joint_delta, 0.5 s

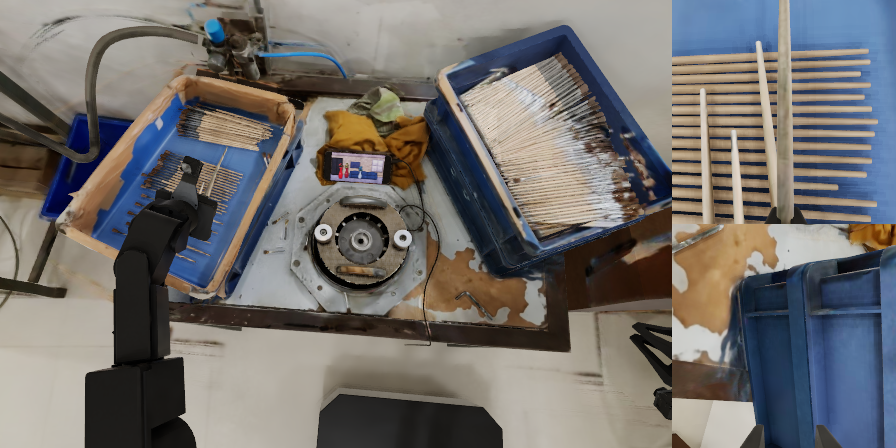R joints -87 61 67 -116 -55 50 50, 512 -180 266, 52 47 -71, 71 22 67, 19. L joints 74 -60 -65 50 72 -25 -54, 698 550 163, 61 -5 -79, -22 -97 -11, 3. Torso joints 100. Base. Camera 456 282 886, 29 2 -96, 9 -100 1

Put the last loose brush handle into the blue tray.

R500500500500500500500501 L500500500495500500500497 B500500500
